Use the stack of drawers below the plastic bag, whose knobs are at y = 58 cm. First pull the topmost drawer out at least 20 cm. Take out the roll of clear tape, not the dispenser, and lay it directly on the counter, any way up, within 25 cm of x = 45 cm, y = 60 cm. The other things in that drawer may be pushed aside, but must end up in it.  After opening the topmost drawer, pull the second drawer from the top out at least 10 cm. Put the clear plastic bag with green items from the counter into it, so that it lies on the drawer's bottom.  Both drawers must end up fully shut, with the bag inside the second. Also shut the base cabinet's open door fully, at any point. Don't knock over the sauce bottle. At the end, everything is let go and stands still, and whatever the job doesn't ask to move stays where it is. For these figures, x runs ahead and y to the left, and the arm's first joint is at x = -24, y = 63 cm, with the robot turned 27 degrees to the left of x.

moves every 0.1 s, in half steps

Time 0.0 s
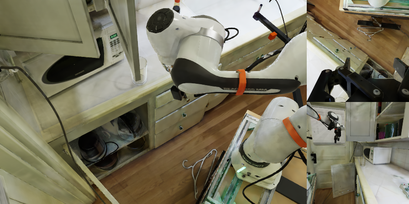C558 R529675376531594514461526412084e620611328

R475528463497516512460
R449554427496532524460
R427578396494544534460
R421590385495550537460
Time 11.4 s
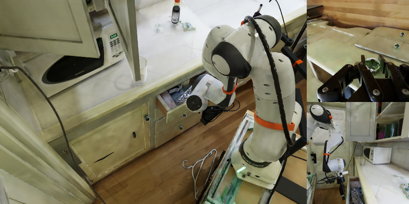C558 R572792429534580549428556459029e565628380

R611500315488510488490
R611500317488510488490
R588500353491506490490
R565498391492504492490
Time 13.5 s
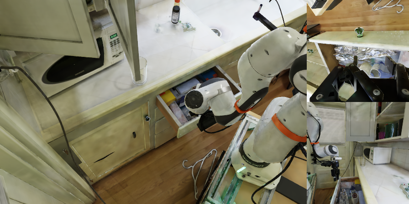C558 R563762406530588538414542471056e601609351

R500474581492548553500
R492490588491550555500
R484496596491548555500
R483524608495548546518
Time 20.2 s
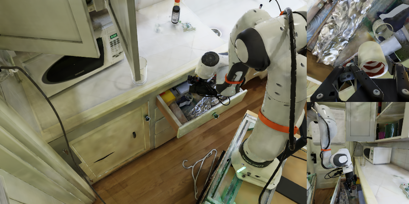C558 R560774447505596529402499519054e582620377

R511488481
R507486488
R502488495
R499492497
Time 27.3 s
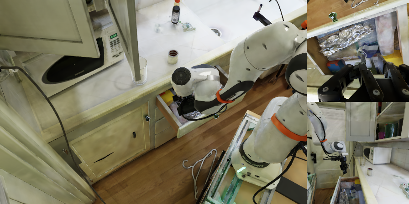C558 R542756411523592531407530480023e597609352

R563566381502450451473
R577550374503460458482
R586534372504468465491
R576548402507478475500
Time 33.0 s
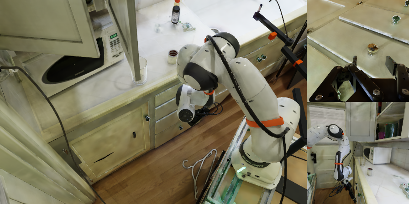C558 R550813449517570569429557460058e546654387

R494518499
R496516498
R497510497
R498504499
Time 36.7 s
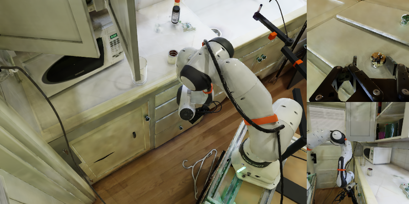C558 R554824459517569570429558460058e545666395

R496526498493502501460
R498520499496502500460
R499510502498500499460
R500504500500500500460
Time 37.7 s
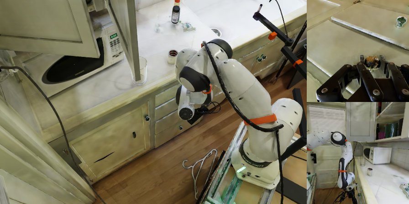C558 R553828458517571568429556458032e545668395

R560494413492508492490
R577494383489512491490e507466490
R590494358483516488490e508460491
R601494343480518485490
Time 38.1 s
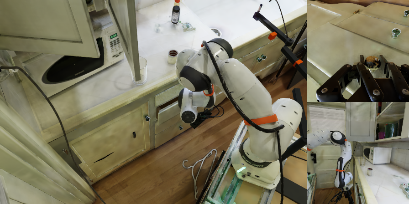C558 R559828448520574564429556458032e545666394

R604492336479520484490
R605492334477522483490
R604492336478522481490
R602492337478520481490
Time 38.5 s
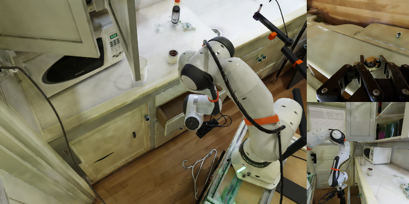C558 R570828430529578555428556459032e545663393

R600492341476520481490e512480503
R600490341475520482490e513484506
R578490377480514485490
R555490413485510489490
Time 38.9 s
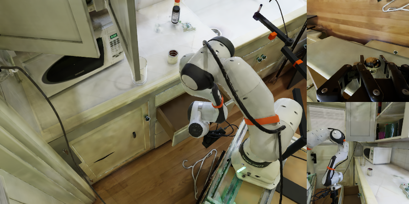C558 R580828413538580546428557460032e545662393

R537490446491506492490
R523490468493504495490
R517490477495504496490
R517490477495504496490
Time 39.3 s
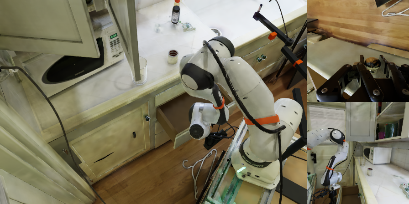C558 R581828411539581545428557459032e545662393

R517490477495504496490
R517490477495504496490
R509492489495504496524
R501494498495504496524
R480454476495504496524
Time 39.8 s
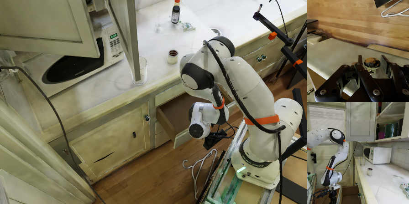C558 R581829410539581544428557460043e546661392

R460412456496502494518
R445368446497498497509
R439332440498494499500
R454308471493486506528
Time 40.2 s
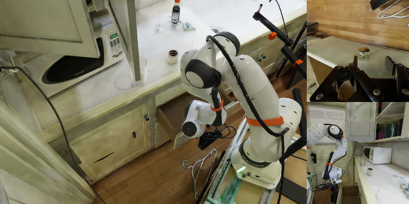C558 R571818405539582541427555459057e549650387

R473298501489482510528
R502304545483480514527
R524314576479480517517
R530326596478478521509
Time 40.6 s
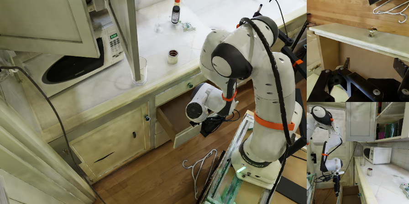C558 R567795413529589537428545447084e567627379

R535336596477476523500
R531344588479472523500
R522350579480470522500
R516352574480468522500e635440386
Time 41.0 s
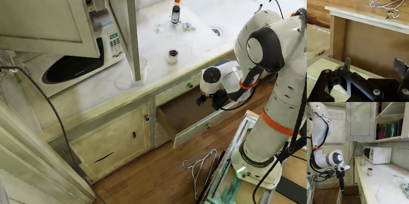C558 R571775431515594530429531436085e589616372

R511352575480464522500e622450376
R512342582477460523500e620460376
R517328590475454526500e625468380
R520316600474448530500e625476393
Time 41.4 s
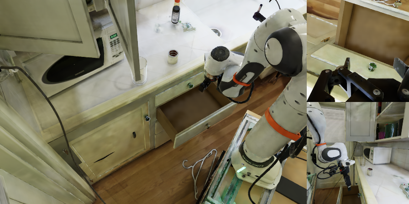C558 R571761444507596527434525429085e598612364

R518306604470442533500e622482409
R502308615467436536500e595490443
R483314624465432539500e557496479
R459340639468430543500e494506524
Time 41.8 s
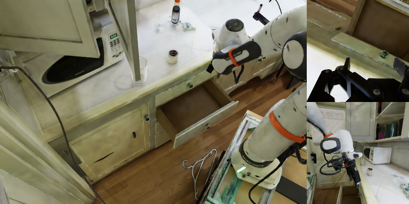C558 R577743460499597523443518420085e605610359

R435366653472428544500e426518564
R415404666479430543500e360538600
R401440682486434537500e320562633
R392476693493438532500e301588660
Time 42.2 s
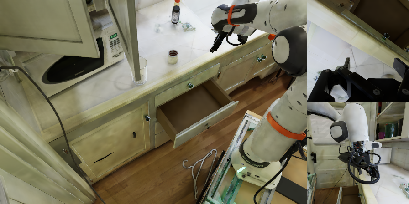C558 R573727480476596513459503409085e598613366

R388502698497444521500e313612674
R394530687499450513500
R405548668494456508500
R415550655491460511500
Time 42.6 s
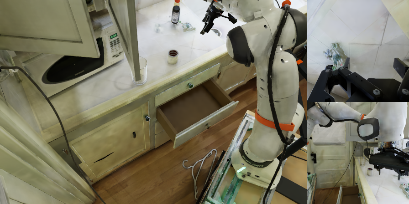C558 R562727509468594511479504402085e579628388

R420538653492462514500
R423524645491464516500
R434516606492472514500
R433504599494472513500
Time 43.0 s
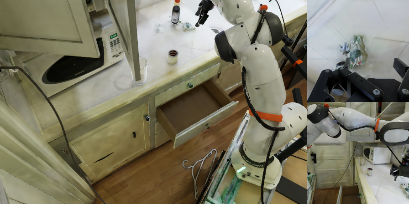C558 R557732529464593506490502401085e578648407

R431492579494474513500
R441492546493480512500
R452492525495486511500e535580544
R456488505494490508500
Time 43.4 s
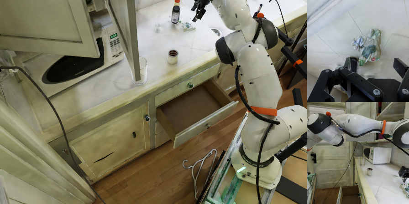C558 R554733539462592504497503400085e583662416

R461488489492494508500
R467488481490496507500
R470492478490496507500
R478494480492496508500
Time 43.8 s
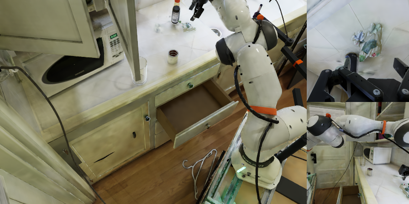C558 R550732538461592502499502400085e584665418

R487498485494498504500
R493500490
R497500497
hold
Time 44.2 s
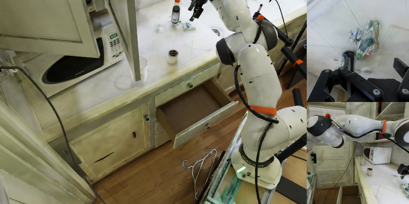C558 R549731537459591500500499400085e584665418

hold
hold
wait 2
R486508507502522505500
R474514515504546511500
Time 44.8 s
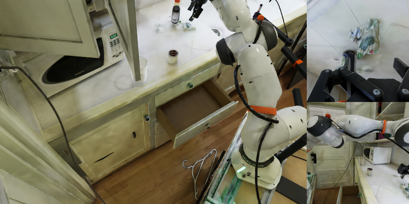C558 R548732538457591502495499400085e583665417

R464522522506566511500
R461524514505574513500
R463526506503576512500
R469526502503578512500
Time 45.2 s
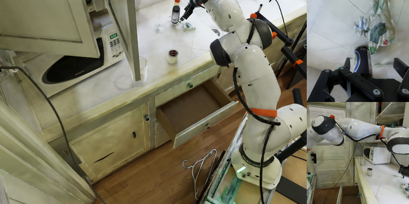C558 R539736545454586520461500408085e576661414

R482540496501558507500
R492554492501536503500
R503560493501520498500
R506564501502512496500
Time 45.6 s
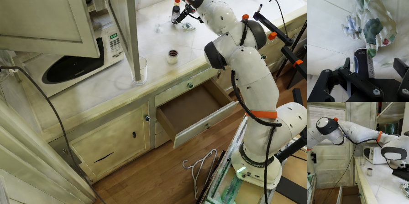C558 R535743545455585527445497417085e571661411

R509558504504508495500
R507552505504504495500
R507536505506504496500
R508522508506502496500
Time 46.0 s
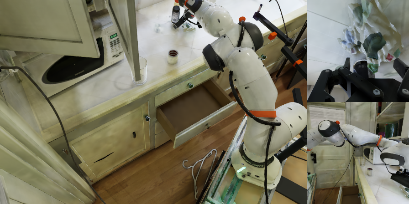C558 R535751544456586527443496418085e570664412

R508510508508502497500
R508502508508500497500
R512500499508500497500
R516502489506500496500
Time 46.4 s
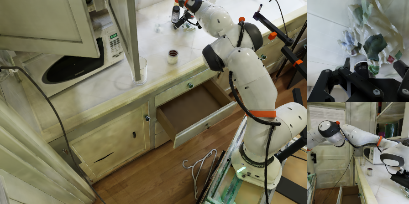C558 R535752544456585527442496418085e570664412

R525502463506500496500
R534502438506500496500e498416460
R535498424506498496500e498404454
R532492416504498495500
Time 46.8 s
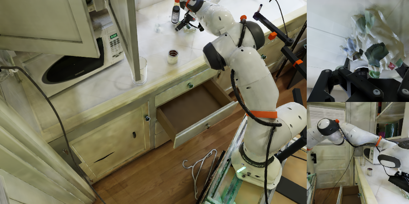C558 R538753541456585529441497419085e570660411

R528490421504496495500
R523492427504496495500
R518494438504496495500
R516496448504498495500
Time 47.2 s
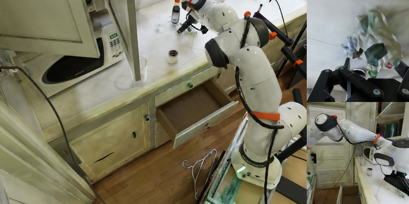C558 R540752535456585528442497419085e570653407

R513464460503492493500
R512432468502484490500
R515408470500472485500
R521396468496462483500
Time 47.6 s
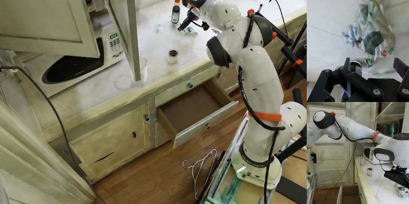C558 R539744534456586526448499415085e571650405

R530416467494450478500
R536444468495440476500
R541472470496434474500
R544488474498432475500
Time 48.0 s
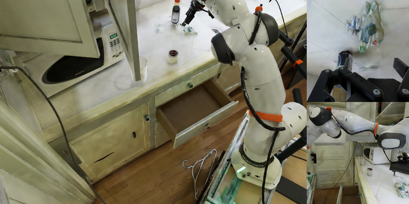C558 R542733530459590511472500404085e575647406

R545494478498430475500
R542496483498430475500
R530500491500448480500
R520506500501468487500
